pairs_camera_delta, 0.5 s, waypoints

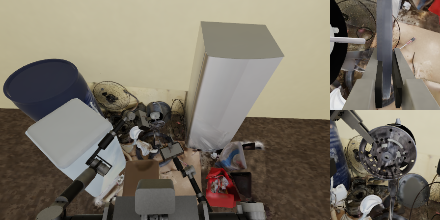R -2 214 1295, -41 -69 60, 91 -29 29, 82. L -101 113 1383, 58 30 76, 29 79 -54, 6. Camera 1856, 2 -63 -77

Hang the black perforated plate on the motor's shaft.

R: position x=+0 y=+0 z=+0 rotation rx=+0.1 ry=+0.1 rz=+0.0 | L: position x=-1 y=-5 z=+5 rotation rx=+0.0 ry=-0.1 rz=+0.2 grip=-6
